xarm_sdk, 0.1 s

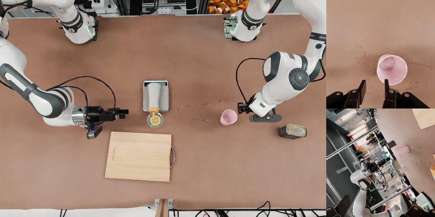R 601 -149 240, -3 100 -2, -50 -3 -87, 85. L 567 398 154, 0 -13 -99, 2 -99 13, 34. Camera 853 25 1063, -32 -2 -95, 0 100 -2
right.set_servo_cartesian([601.3, -148.6, 239.7, -91.5, 30.0, 1.1])
right.set_gripper_position(850)
left.set_servo_cartesian([567.4, 398.3, 154.4, 172.6, 0.2, 1.1])
left.set_gripper_position(345)

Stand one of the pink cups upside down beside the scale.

right.set_servo_cartesian([595.3, -147.5, 247.0, -90.2, 30.2, 1.3])
left.set_servo_cartesian([567.4, 398.3, 154.4, 172.6, 0.3, 1.1])
left.set_gripper_position(353)
